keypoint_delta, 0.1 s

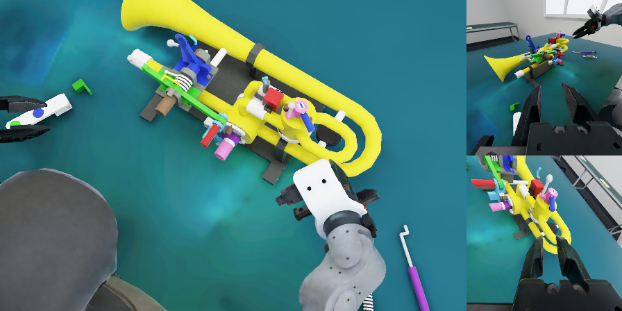R 126 789 283, -9 49 87, 85 -41 32, 18. L -270 769 354, 93 31 22, 24 -2 -97, 32. Camera 949, 0 93 36, 100 0 0

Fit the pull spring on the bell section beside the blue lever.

R508508471511509495506518489 L500500500499500504502499496
